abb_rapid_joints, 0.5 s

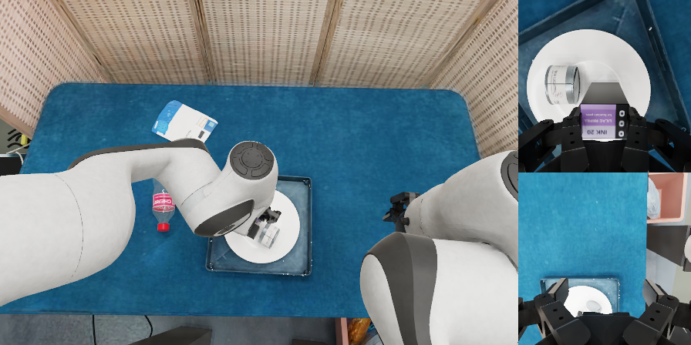R joints 0 -41 1 -154 1 113 45, 331 -242 301, 1 0 -100, -100 -2 -1, 85. L joints 39 17 -66 -141 28 144 108, 416 20 104, 1 1 -100, 38 92 1, 42. Camera 216 -14 875, 37 4 -93, 10 -99 0
T_ROB_R: MoveAbsJ [0.4,-41.0,1.1,-153.8,0.9,113.4,44.7], vmax, fine, tool0;
T_ROB_R: g_MoveTo 85.0;
T_ROB_L: MoveAbsJ [39.3,16.5,-65.9,-140.9,28.2,144.4,108.2], vmax, fine, tool0;
T_ROB_L: g_MoveTo 41.6;

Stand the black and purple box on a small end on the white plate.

T_ROB_L: MoveAbsJ [39.7,18.0,-66.0,-140.9,29.3,144.8,107.3], vmax, fine, tool0;
T_ROB_L: g_MoveTo 41.5;
